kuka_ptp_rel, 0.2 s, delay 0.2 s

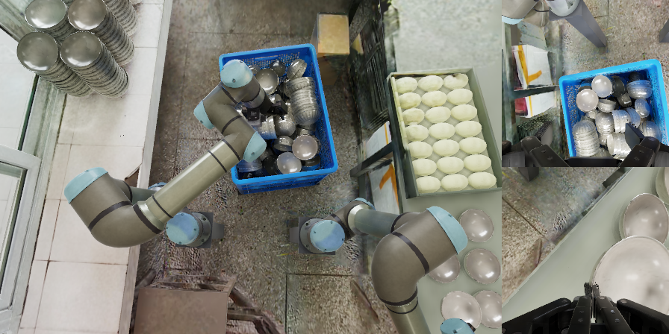R joints -57 -78 108 -117 -71 -11, -301 -741 151, 24 -25 -94, 67 -66 35, 3. L joints 44 -97 97 -107 -104 -48, 401 -43 381, 0 -35 -94, 0 94 -35, 88. Camera -6 -14 1343, 23 3 -97, 5 -100 -2

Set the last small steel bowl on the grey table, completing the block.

R: PTP_REL {A1 0.23, A2 2.36, A3 0.64, A4 -3.12, A5 0.11, A6 0.28}
R: GRIP(0.0)
L: GRIP(87.4)
